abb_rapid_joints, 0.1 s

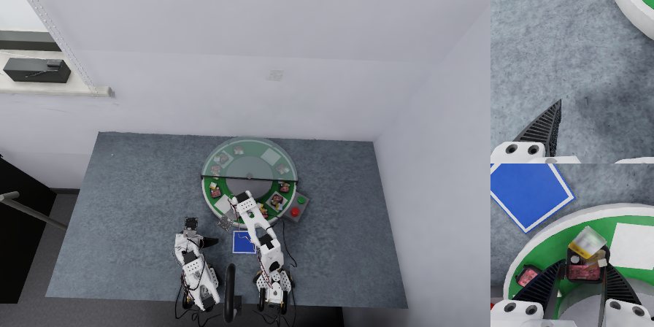R joints -35 17 -14 87 29, 202 2 71, 3 -1 -100, 58 82 0, 37. L joints -33 -104 89 67 -116, 126 173 40, 56 28 -78, 9 -96 -28, 113. Camera -82 -7 974, 46 0 -89, 4 -100 2
T_ROB_R: MoveAbsJ [-34.6,17.1,-14.3,86.9,29.0], vmax, fine, tool0;
T_ROB_R: g_MoveTo 36.7;
T_ROB_L: MoveAbsJ [-33.4,-104.4,89.3,66.7,-115.8], vmax, fine, tool0;
T_ROB_L: g_MoveTo 113.2;

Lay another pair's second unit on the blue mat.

T_ROB_R: MoveAbsJ [-38.1,-8.0,17.9,80.4,27.8], vmax, fine, tool0;
T_ROB_R: g_MoveTo 25.1;
